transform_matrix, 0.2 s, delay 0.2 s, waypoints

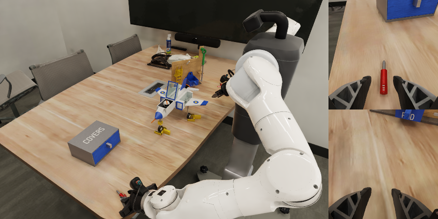R 244 -330 64, 68 -16 -71, -27 -96 -3, 30. L 287 488 48, 80 -19 -58, -23 -97 0, 30. Camera -65 823 744, 42 -71 -56, -86 -51 0
right matrix: 0.679 -0.267 0.684 0.244 -0.213 -0.963 -0.165 -0.330 0.703 -0.034 -0.710 0.064; gripper: 0.030
left matrix: 0.559 -0.233 0.795 0.287 -0.134 -0.972 -0.190 0.488 0.818 0.000 -0.575 0.048; gripper: 0.030

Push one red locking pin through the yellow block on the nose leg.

right matrix: 0.661 -0.304 0.686 0.252 -0.238 -0.952 -0.193 -0.384 0.712 -0.035 -0.701 0.074; gripper: 0.031
left matrix: 0.560 -0.233 0.795 0.287 -0.134 -0.973 -0.190 0.487 0.818 0.000 -0.576 0.048; gripper: 0.031
